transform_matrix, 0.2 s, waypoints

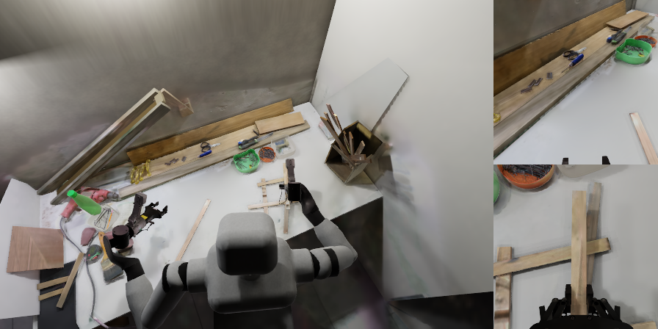R 463 -241 60, 53 -5 -85, -9 -100 0, 18. L 368 400 151, 71 -39 -59, -48 -87 -1, 45. Camera -118 2 1311, 51 -3 -86, -9 -100 -2
right matrix: 0.844 -0.092 0.529 0.463 -0.077 -0.996 -0.051 -0.241 0.531 0.002 -0.847 0.060; gripper: 0.018
left matrix: 0.512 -0.484 0.710 0.368 -0.290 -0.875 -0.388 0.400 0.809 -0.007 -0.588 0.151; gripper: 0.045

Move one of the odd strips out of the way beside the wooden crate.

right matrix: 0.844 -0.086 0.529 0.464 -0.076 -0.996 -0.040 -0.249 0.530 -0.007 -0.848 0.060; gripper: 0.005
left matrix: 0.497 -0.520 0.695 0.371 -0.309 -0.854 -0.419 0.385 0.811 -0.007 -0.585 0.151; gripper: 0.044
